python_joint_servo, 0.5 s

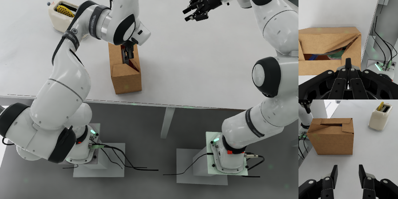R joints 12 -2 -4 -111 56 100 -107, 498 -116 317, -17 80 -58, 98 20 0, 42. L joints 2 -42 -37 -127 -22 91 56, 269 133 289, 0 2 -100, -98 -18 -1, 0. Camera -313 19 1129, 41 2 -91, 6 -100 1
right.servo_j([0.212, -0.042, -0.072, -1.933, 0.972, 1.737, -1.862])
right.gripper.move(0.042)
left.servo_j([0.029, -0.740, -0.643, -2.212, -0.386, 1.588, 0.972])
left.gripper.move(0.000)

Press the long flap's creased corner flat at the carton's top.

left.servo_j([0.069, -0.613, -0.779, -2.183, -0.401, 1.725, 0.901])
